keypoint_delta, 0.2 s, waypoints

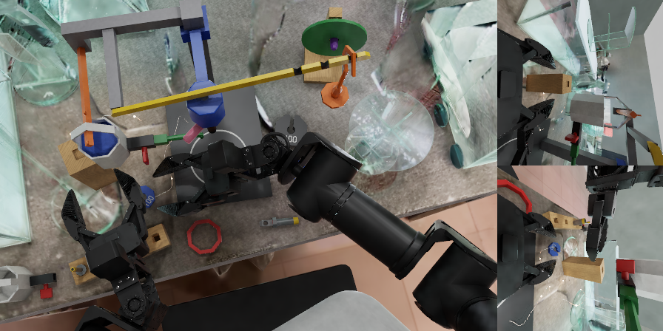R -175 931 166, -90 39 -17, -18 0 98, 59. L -274 842 170, -45 21 87, 89 0 45, 78. Camera 977, 0 97 23, 100 0 0

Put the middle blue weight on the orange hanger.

R484515498501500496500501505 L498499501507502501498502499
